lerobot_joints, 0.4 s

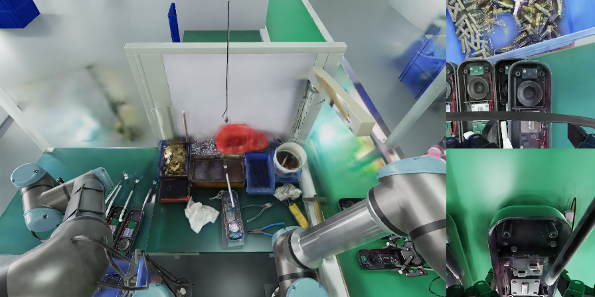R joints 2 -67 110 -104 -89 -179, 153 -613 21, 0 50 -87, -100 0 -1, 74. L joints 123 -87 122 -125 -90 47, 298 563 113, 0 0 -100, 24 97 0, 88. Camera -64 24 980, 63 -1 -78, -2 -100 0
{"right_j1.pos": 1.8, "right_j2.pos": -67.0, "right_j3.pos": 110.4, "right_j4.pos": -103.8, "right_j5.pos": -88.8, "right_j6.pos": -178.5, "right_grip.pos": 84, "left_j1.pos": 123.0, "left_j2.pos": -87.1, "left_j3.pos": 122.0, "left_j4.pos": -124.9, "left_j5.pos": -89.9, "left_j6.pos": 46.7, "left_grip.pos": 100}

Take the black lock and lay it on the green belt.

{"right_j1.pos": 1.7, "right_j2.pos": -66.9, "right_j3.pos": 110.6, "right_j4.pos": -104.1, "right_j5.pos": -88.9, "right_j6.pos": -178.5, "right_grip.pos": 57, "left_j1.pos": 123.0, "left_j2.pos": -87.1, "left_j3.pos": 122.1, "left_j4.pos": -124.9, "left_j5.pos": -89.8, "left_j6.pos": 46.6, "left_grip.pos": 100}
